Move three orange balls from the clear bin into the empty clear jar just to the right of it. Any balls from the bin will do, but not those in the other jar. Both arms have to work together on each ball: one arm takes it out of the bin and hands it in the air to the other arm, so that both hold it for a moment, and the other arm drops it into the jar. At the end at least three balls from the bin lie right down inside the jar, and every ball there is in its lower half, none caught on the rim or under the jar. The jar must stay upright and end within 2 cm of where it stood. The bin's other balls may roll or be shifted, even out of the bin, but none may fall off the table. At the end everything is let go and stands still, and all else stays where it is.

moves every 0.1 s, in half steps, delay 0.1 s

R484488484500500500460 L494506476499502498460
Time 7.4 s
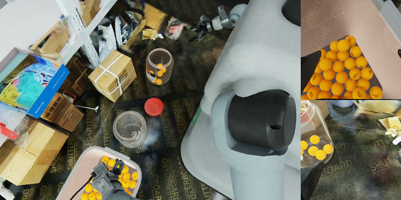C567 R557704453420559508511502599101e671617385 L449703257463582543577501564101e562626203

R468476467500500500460 L487512450496504497460
R441458434501498502469 L473532410492506493460
R424450416501498502489 L469548389491506491475
R412448393 L460572390488506491487
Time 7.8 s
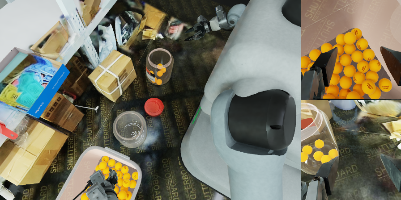C567 R548698443420560508512502599062e671617382 L444707243467585542580501560053e555624201

R410448385 L462590405488506491495
R417456386 L465600444490506490500
R424460394 L471604472492506490500
R442472420 L479580500494506494500
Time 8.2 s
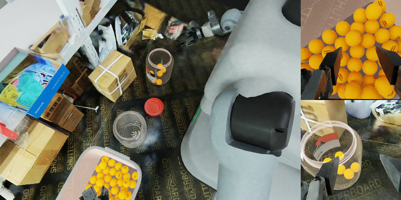C567 R533691422420560508511501599062e671620377 L437726232475589538584500555048e541624200

R457478442 L486556503495502496500
R478490473 L491524505
R492494489 L496508500
hold
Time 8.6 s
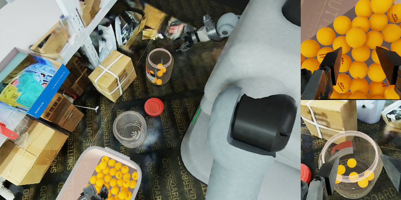C567 R528688415419559507510502599062e670622375 L436733232477590536584499554048e534628203

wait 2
L490526508
L486552517
L487564526
L488564525
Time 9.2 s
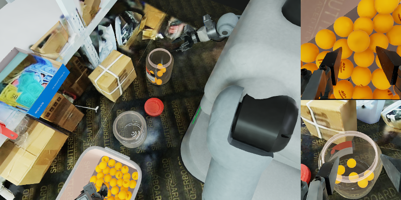C567 R528688415419559507510502599062e670622375 L433741235477590536584500554048e531631207

L487548518
L492538514
L496520505499500498483
L499510503500500500483
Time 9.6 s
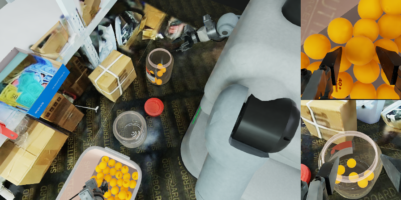C567 R528688415419559507510502599062e670622375 L431748238477590536584500554044e528636211

L500502500500500500488
L500500500500500500495
L500500500500500500495
L500500500500500500495
R487494480500498500500 L506482494500500500505
R472490458503496501500 L511462487
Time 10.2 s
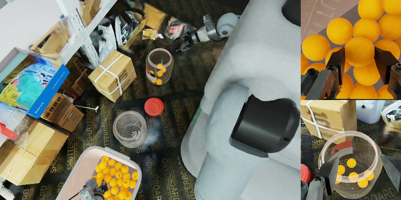C567 R527688414420559508510501599062e670622376 L432748238477590536584500554037e529634210

R448482421508478507500 L515428481
R435478399512462509500 L518406483
R429480384515454510500 L525384496506500499500
R427480378516454512500 L530374509511500496500
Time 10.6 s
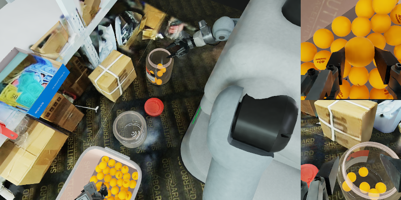C567 R516685396417555495489492599062e666626382 L436731234478590538583497555037e535627203

R428484373516452512500 L531372527520500491500
R428486373516452512500 L530376543529498486500
R432492375516452512500 L532388558533496484500
R432496375516452512500 L531396570534496486500
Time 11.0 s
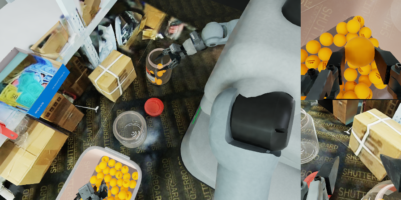C567 R502681371417550473459479589062e654634394 L443707242485583554581479555037e540620198

R435500376517454511500 L536410587534498486500
R435500376517454511500 L539420597533498484500e514486492
R435504373515452510500 L543436608534498484500e512488493
R435506376517452511500 L546450609533498484500
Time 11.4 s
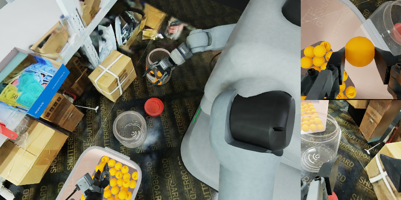C567 R489681346426548453435465567062e634645400 L450690262492568572576457549037e544620197

R437512377517454511500 L552468615532496483500
R441512375517454511500 L551474623534496484500e516520512
R444522376518454508500 L554486623535498485500e511518512
R444526376518454508500 L563504619532500483500
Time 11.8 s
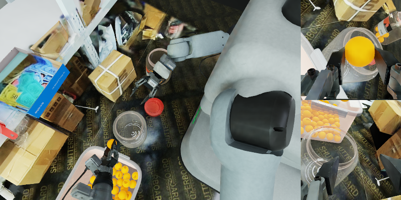C567 R477682320440549437421452538062e608654400 L460684285496550587568438539037e548624200

R453530393516460509500 L556514602519500489500
R463534411515464507500 L544514585508500498500
R478536439511474503500 L530510559e498488492
R485530460508484502500 L523506542e484474479
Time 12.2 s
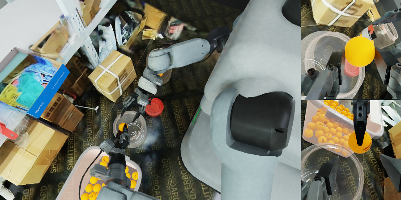C567 R470686300454551428418444512062e587656397 L468687302497541591565431533037e551628203

R495524487504492500500e470490512 L515508515
R500512496e483492514 L511504508
R498506505
R500506504
